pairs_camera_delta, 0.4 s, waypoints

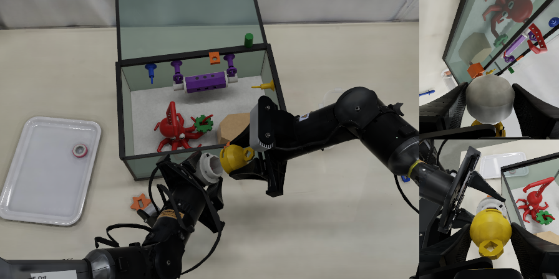R 50 33 657, -74 32 60, 5 -86 51, 51. L -9 57 703, 33 -54 77, -58 -76 -28, 58. Camera 852, -1 -40 -92

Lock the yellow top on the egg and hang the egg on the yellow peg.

R: position x=-13 y=+5 z=+12 rotation rx=-0.7 ry=+0.0 rz=+0.1 grip=-41 | L: position x=+0 y=+0 z=+0 rotation rx=+0.1 ry=+0.0 rz=+0.1 grip=-41
